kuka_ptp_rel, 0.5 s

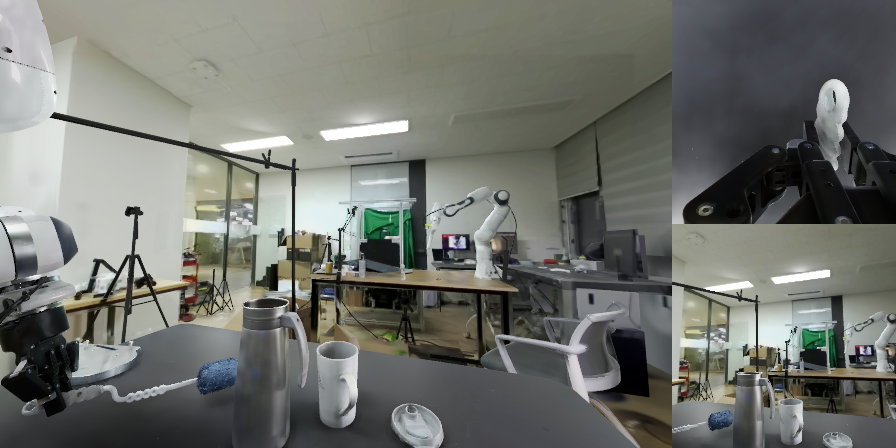R joints 36 29 9 -128 -45 149 127, 385 345 59, 21 -21 -95, 68 73 -1, 21. Camera 190 -279 344, 91 42 8, 42 -91 1

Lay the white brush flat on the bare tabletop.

PTP_REL {A1 0.84, A2 2.05, A3 -1.06, A4 0.76, A5 -1.44, A6 1.29, A7 1.24}
GRIP(0.0)
